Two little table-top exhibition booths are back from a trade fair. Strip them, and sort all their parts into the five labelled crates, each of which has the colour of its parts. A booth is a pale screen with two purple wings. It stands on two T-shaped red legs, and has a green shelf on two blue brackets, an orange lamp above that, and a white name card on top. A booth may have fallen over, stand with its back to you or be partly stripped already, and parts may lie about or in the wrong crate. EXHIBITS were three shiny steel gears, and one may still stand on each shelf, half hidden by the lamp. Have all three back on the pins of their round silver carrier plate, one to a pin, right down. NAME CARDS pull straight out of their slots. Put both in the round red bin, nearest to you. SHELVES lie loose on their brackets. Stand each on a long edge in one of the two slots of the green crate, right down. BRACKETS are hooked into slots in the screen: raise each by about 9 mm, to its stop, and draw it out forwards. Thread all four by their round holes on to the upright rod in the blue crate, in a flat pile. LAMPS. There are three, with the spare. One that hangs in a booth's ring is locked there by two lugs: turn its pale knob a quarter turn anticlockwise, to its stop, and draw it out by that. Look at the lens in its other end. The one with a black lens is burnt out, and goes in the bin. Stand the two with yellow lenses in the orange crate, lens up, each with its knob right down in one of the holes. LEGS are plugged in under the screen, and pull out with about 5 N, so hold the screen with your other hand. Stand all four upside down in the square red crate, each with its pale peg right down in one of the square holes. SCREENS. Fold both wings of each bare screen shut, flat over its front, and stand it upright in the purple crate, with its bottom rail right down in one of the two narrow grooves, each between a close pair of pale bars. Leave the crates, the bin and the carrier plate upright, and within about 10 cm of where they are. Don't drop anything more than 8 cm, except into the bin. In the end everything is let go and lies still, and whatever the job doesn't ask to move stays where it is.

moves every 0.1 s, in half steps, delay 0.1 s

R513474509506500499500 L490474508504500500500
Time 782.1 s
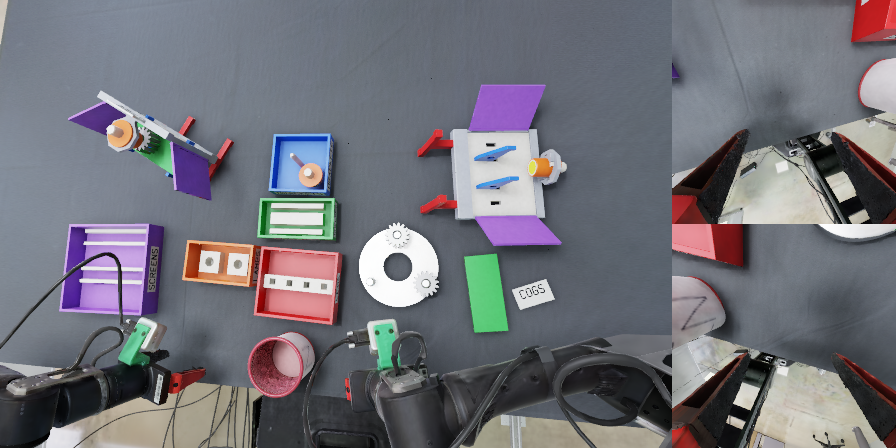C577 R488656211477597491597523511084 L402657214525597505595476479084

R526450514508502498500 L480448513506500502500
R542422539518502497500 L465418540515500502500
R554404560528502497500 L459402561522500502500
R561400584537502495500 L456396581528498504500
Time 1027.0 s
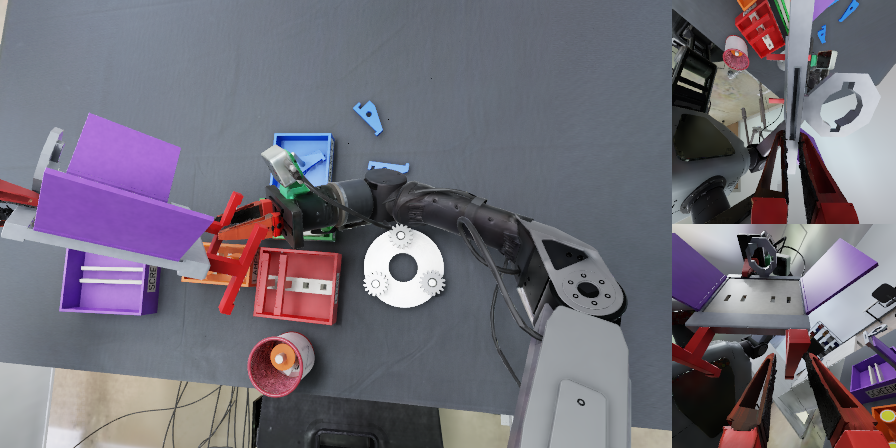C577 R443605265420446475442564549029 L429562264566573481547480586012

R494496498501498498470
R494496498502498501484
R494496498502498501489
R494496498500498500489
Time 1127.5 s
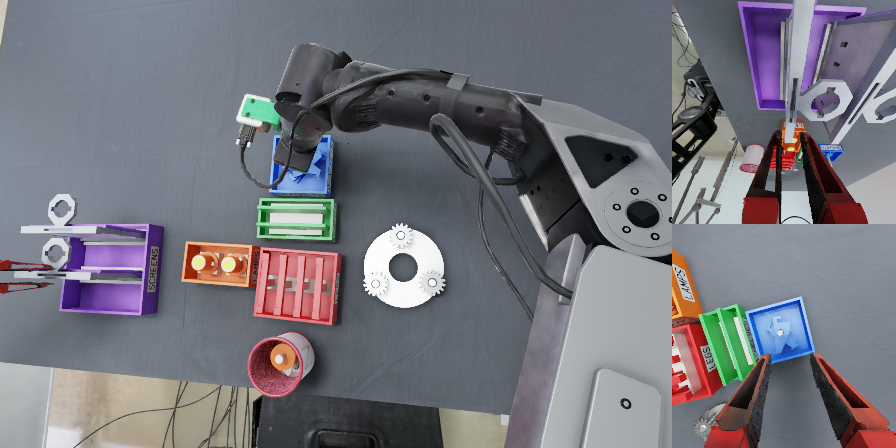C577 R459640303467594512533500594039 L360627252527596502500498600018

hold
hold
hold
hold
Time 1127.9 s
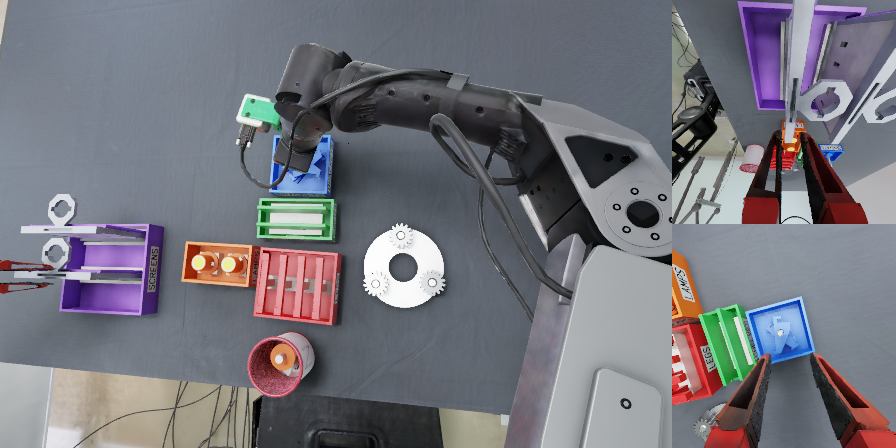C577 R459640303467594512533500594039 L360627252527596502500498600018

done
